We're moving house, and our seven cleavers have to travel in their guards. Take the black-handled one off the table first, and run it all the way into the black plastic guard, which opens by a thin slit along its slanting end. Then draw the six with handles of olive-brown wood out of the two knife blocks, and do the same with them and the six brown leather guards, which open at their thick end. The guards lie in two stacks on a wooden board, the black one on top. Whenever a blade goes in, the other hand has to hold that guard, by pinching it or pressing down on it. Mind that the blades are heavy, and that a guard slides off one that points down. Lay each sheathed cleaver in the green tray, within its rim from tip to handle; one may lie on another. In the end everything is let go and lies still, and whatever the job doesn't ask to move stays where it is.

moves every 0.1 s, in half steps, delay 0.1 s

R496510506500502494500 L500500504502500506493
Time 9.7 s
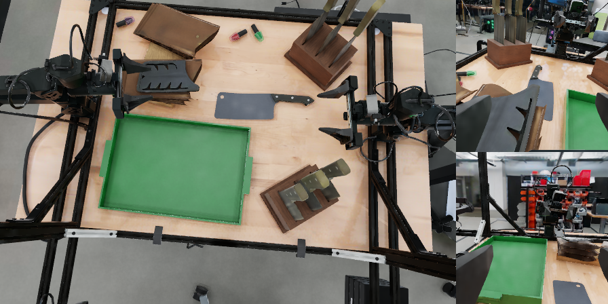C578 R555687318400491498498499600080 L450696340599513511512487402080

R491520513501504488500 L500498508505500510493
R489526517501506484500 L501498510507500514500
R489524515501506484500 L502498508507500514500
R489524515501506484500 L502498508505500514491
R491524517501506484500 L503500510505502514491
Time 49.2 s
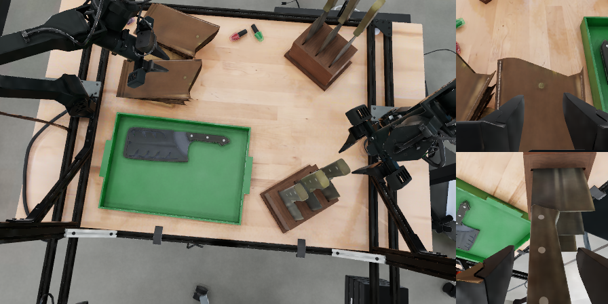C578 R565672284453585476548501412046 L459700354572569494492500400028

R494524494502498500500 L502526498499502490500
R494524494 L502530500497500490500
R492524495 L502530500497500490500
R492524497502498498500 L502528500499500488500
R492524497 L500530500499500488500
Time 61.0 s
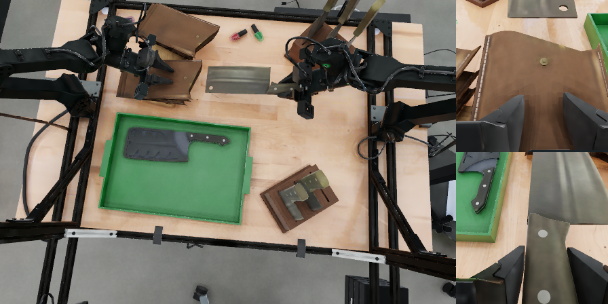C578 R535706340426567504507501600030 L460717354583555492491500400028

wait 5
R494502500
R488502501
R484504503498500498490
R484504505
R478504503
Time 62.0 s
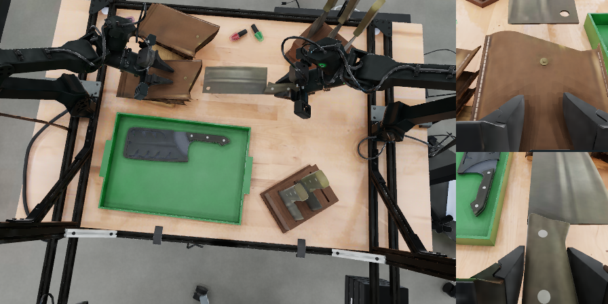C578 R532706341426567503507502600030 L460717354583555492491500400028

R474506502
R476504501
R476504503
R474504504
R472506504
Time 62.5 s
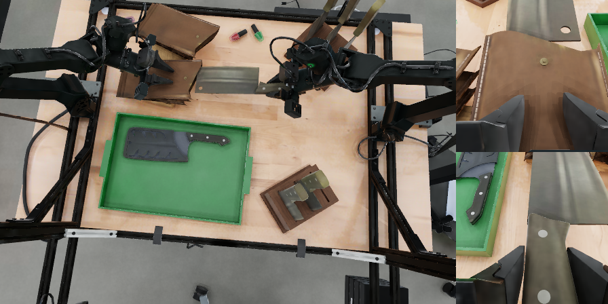C578 R526708341426567503506502600030 L460717354583555492491500400028

R470504502
R472506502
R472504504
R470502504
R480502503
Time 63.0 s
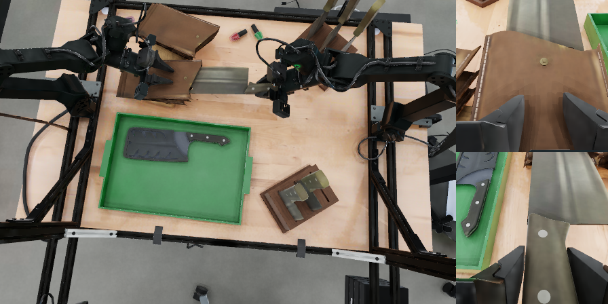C578 R519709342426567503506503600030 L460717354583555492491500400028

R480504503
R476504503
R470506502
R472504504
R472506504
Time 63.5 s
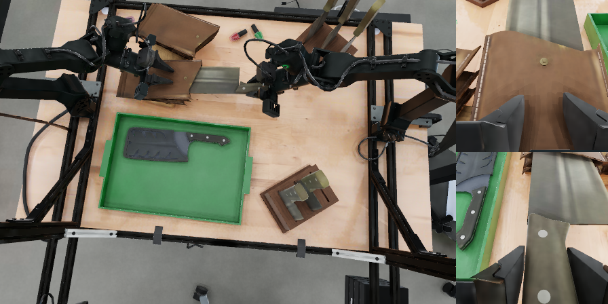C578 R513710342426567503506502600030 L460717354583555492491500400028

R472504504
R470504504
R470504502
R480502501
R482504501
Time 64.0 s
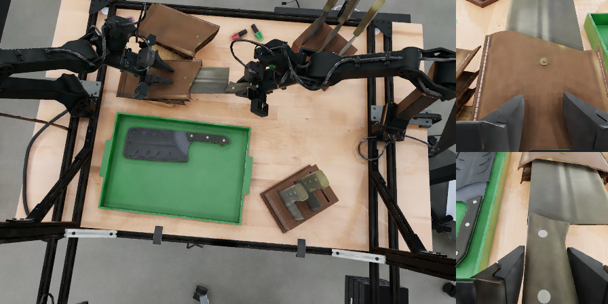C578 R506712343426568503506503600030 L460717354583555492491500400028

R476504503
R472504504
R470504504
R472506504
R472506504
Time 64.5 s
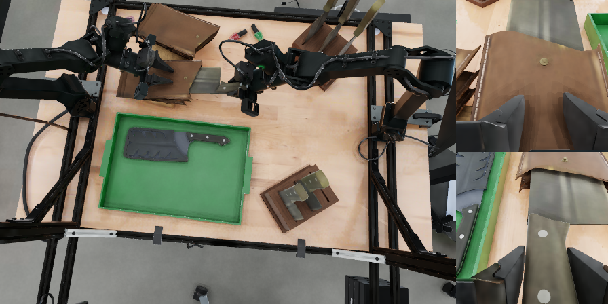C578 R499713343426568503506503600030 L460717354583555492491500400028

R472506504
R470504504
R480502503
R482502503
R478504503
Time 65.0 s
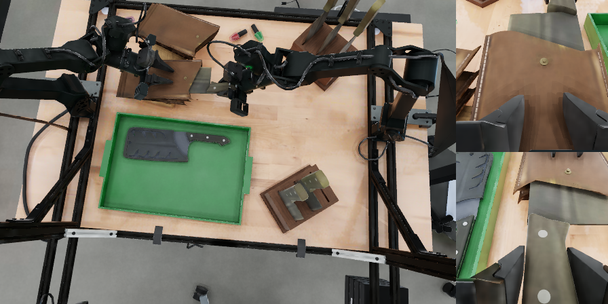C578 R493714344426568503506503600030 L460717354583555492491500400028

R470504506
R470504502
R472504504
R472504504
R472504504
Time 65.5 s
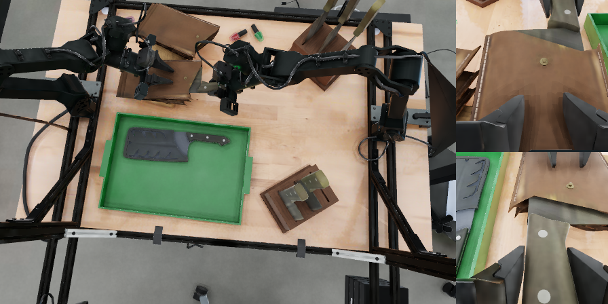C578 R486715345426568503506503600030 L460717354583555492491500400028

R472506504
R482502501
R482502503
R478506501
R484504503
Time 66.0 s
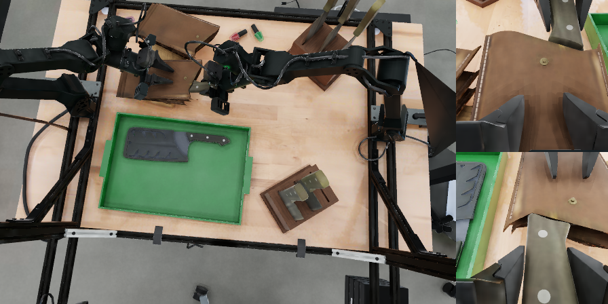C578 R480716345426568503506502600030 L460717354583555492491500400028

R488504501
R486502503
R490502503
hold
hold
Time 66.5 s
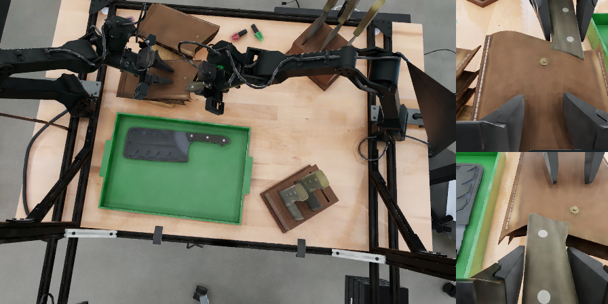C578 R477717346427568503507502600030 L460717354583555492491500400028

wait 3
L500488500500500502500
L500476500
L502468502500500502500
L502474502
R500486494501500512490 L496468502503500514500
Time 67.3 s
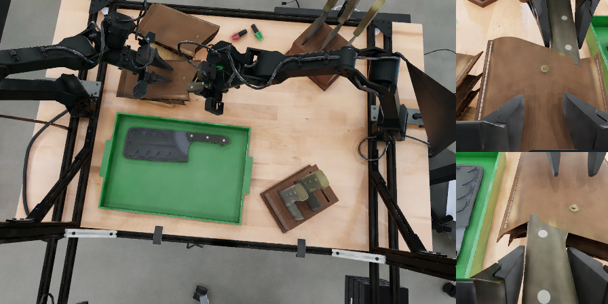C578 R477717346427568503507502600030 L459714354582557492491499400028

R497474490501500524490 L492460500504500528500
R497470484502500526490 L490450501506500536500
R499464484503500524490 L488454503506500538500
R501478492503500514490 L492466502504500526500
R500492498 L496482500501500514500
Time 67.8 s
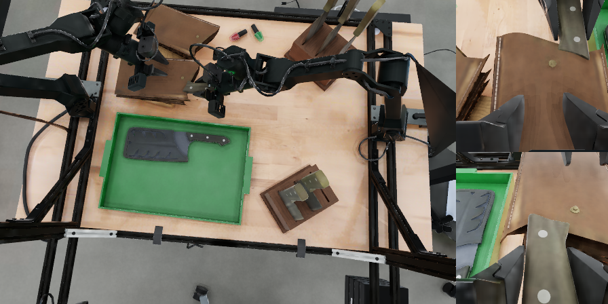C578 R476712342416555504506502600030 L457705354565576494491500400028

L500490500500500508500
L500488502502500508500
L498486502502500508500
L498486502502500506500
L500490500500502504500
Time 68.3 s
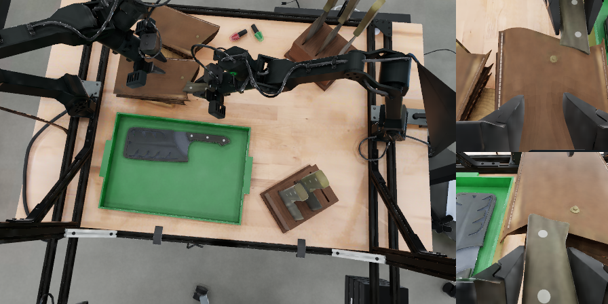C578 R476711342416554504506502600030 L456702354558582495490500400028

L502494500
L502496500
hold
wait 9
R497506480
R488516431
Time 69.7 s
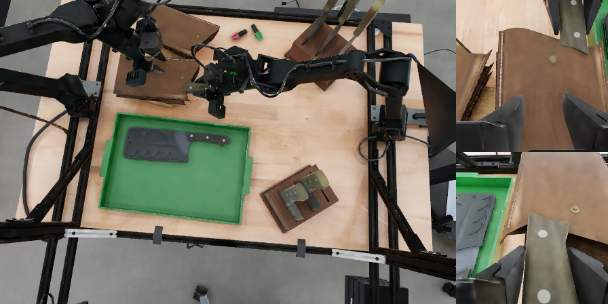C578 R476711342416554504506502600030 L456701354556582494490500401028

R480528373
R486536333500498502490
R497538324500496504490
R508530345
R510518401500500504490
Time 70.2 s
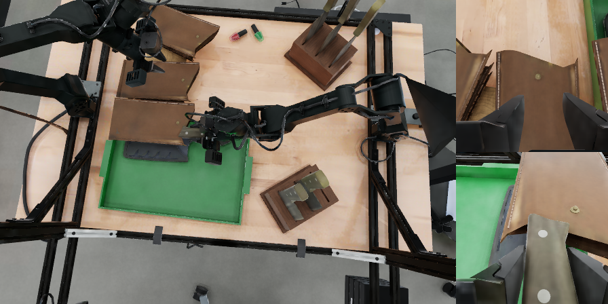C578 R474718307415552503503501600030 L456701354556582494490500401028

R506510464
hold
R500500504
hold
hold
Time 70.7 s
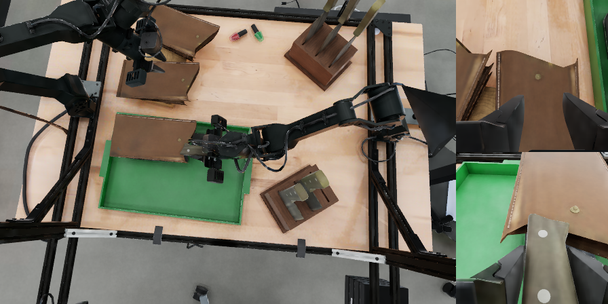C578 R475720299414551503504501600030 L456701354556582494490500401028

hold
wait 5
R498530500500500498490
R498560500
R498548502500500496490
R500538502
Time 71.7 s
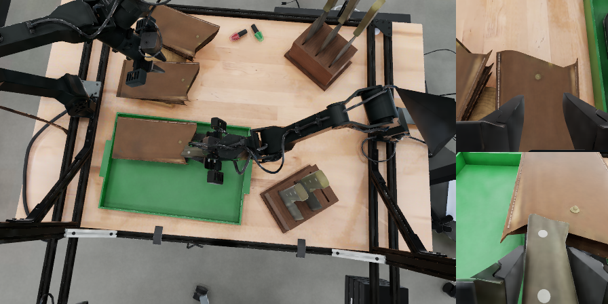C578 R475726299415552503504500600030 L456701354556582494490500401028

R498536498500498494490
R500534500
R500526500500500494490
R500512500
hold
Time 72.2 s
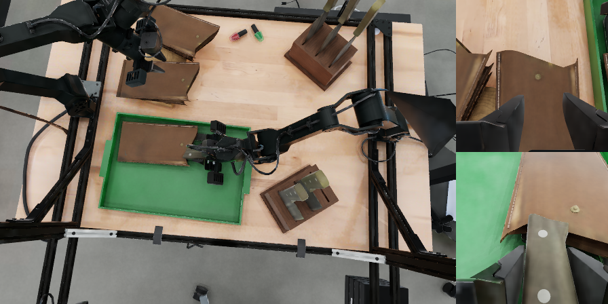C578 R475733299417555503503500600030 L456701354556582494490500401028

R500500500500500500514
R500500500500500500514
R500500500500500500513
R502506500
R504506500
